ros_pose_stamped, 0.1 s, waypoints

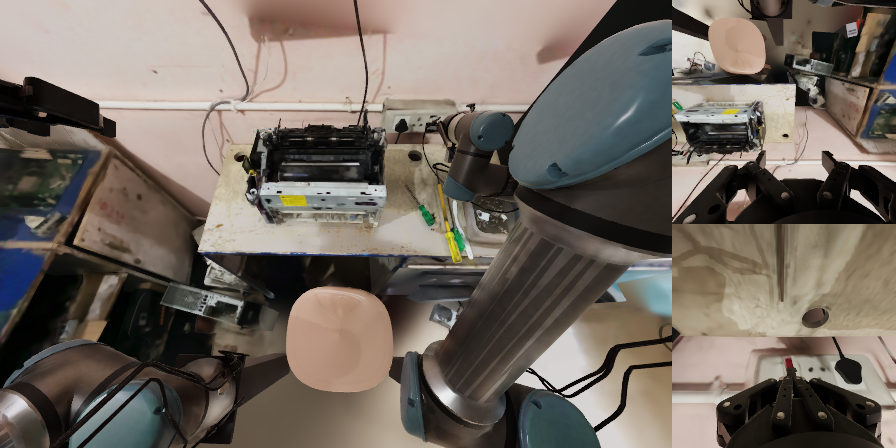R 742 -307 95, 76 0 -65, 0 100 0, 0. L 378 365 413, 46 1 -89, 0 100 1, 88. Camera 122 1 651, 43 2 -90, 2 -100 -1
right_pose: {position: {x: 0.7422, y: -0.3069, z: 0.0952}, orientation: {x: 0.001, y: 0.907, z: 0.000, w: 0.420}}
right_gripper: {position: 0.0000}
left_pose: {position: {x: 0.3780, y: 0.3650, z: 0.4127}, orientation: {x: 0.000, y: 0.971, z: 0.005, w: 0.238}}
left_gripper: {position: 0.0876}

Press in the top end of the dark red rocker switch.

right_pose: {position: {x: 0.7461, y: -0.3077, z: 0.0912}, orientation: {x: 0.000, y: 0.907, z: -0.001, w: 0.421}}
right_gripper: {position: 0.0002}
